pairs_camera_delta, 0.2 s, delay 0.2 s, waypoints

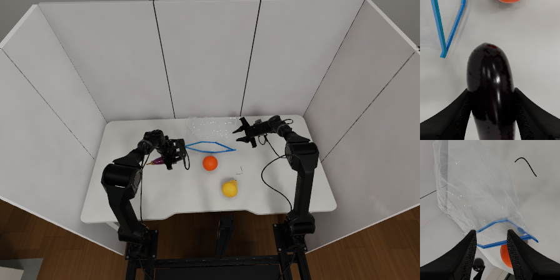R 141 -23 1161, -72 20 67, 43 88 19, 38. L -177 84 1082, 20 39 90, 18 89 -43, 48. Camera 1056, 1 -57 -82

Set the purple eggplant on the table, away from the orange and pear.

R: position x=-18 y=+30 z=-10 rotation rx=-11.1 ry=+5.7 rz=+5.5 grip=+6 | L: position x=-71 y=-10 z=+11 rotation rx=+0.8 ry=-3.6 rz=-5.9 grip=-5
